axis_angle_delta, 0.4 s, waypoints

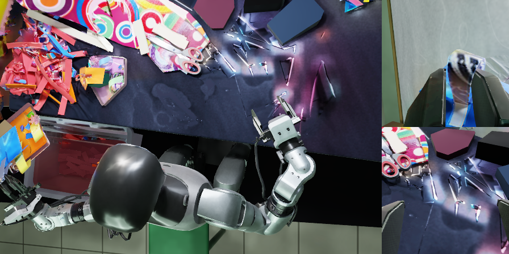R 236 -203 190, 75 57 -34, 60 -80 -1, 65. L -77 469 266, 69 56 45, 66 -74 -10, 15. Camera 181 -173 934, -4 21 -98, 16 -96 -21

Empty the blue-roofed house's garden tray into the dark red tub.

right gripper: 6.5
left position: -3.2 2.1 0.7; rotation: 0.60 0.24 0.77 21.4; gripper: 0.0
